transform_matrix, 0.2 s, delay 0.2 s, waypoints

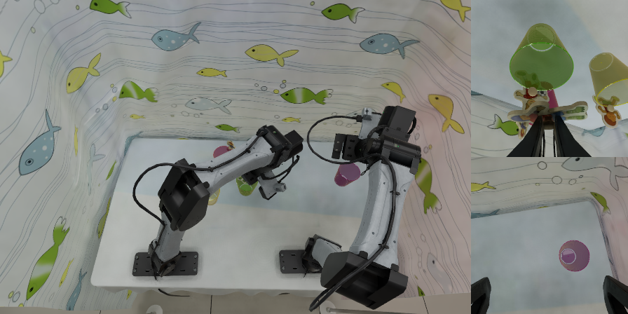R 270 -328 274, 57 -12 -81, -18 -98 1, 97. L 255 -30 156, 25 26 -93, -64 76 4, 12. Camera -108 27 891, 50 -2 -87, -2 -100 2
right matrix: 0.801 -0.181 0.570 0.270 -0.140 -0.983 -0.116 -0.328 0.582 0.013 -0.813 0.274; gripper: 0.097
left matrix: -0.723 -0.644 0.250 0.255 -0.592 0.764 0.258 -0.030 -0.357 0.038 -0.933 0.156; gripper: 0.012

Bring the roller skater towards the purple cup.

right matrix: 0.799 -0.169 0.576 0.270 -0.132 -0.985 -0.107 -0.328 0.586 0.009 -0.810 0.274; gripper: 0.098
left matrix: -0.740 -0.576 0.347 0.261 -0.529 0.817 0.227 -0.130 -0.414 -0.015 -0.910 0.092; gripper: 0.008
